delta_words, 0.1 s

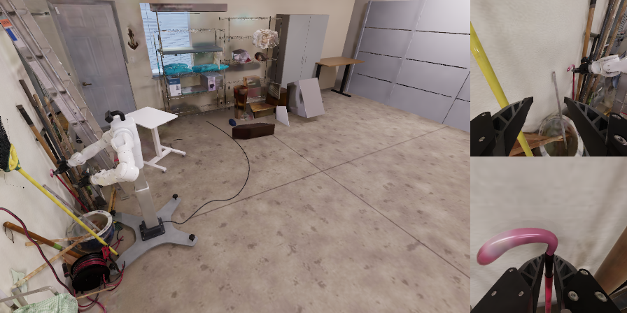R -1584 1218 1605, -86 42 -29, -33 -1 94, 12. L -1156 1076 1306, -93 31 19, 20 1 98, 59. Camera 1974, 0 54 84, 100 0 0

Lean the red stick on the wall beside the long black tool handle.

R left 11 down 23 near 5 cw 1 tipright 1 close 12 L right 0 tipaway 0 open 1
